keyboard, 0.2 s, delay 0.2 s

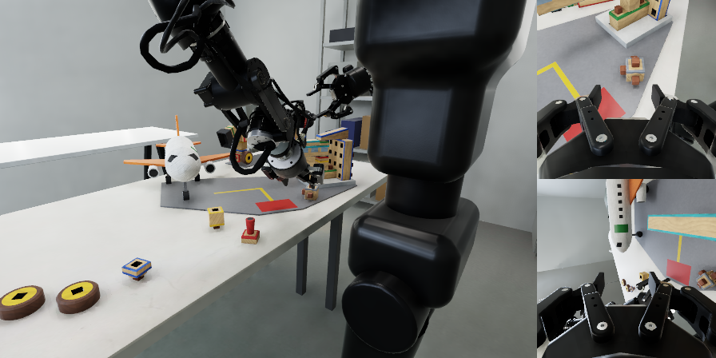R 125 48 842, -86 42 -28, 41 91 8, 62. L 77 229 707, 29 63 72, 93 -1 -37, 67. Camera 296, 0 29 96, 100 0 0

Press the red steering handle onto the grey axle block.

L> d3 f1 w5 i1 z2
